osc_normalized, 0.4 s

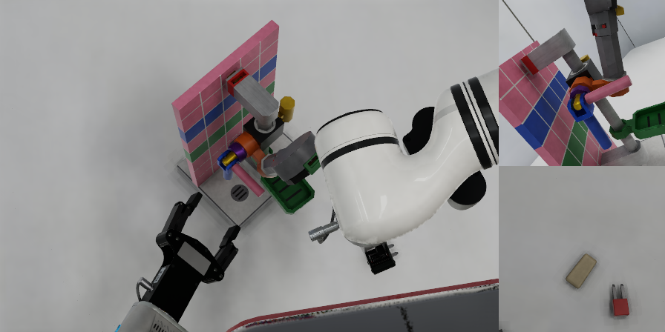R 247 -114 121, 4 -20 -98, -98 -21 0, 27. L 302 70 126, 80 -53 -28, -59 -62 -52, 58. Camera 100 55 831, 35 -6 -93, -16 -99 0

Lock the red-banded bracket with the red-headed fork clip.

[-0.019, 0.003, -0.033, -0.072, -0.023, 0.027, 0.11, 0.000, 0.000, 0.000, 0.000, 0.000, 0.000, -0.90]
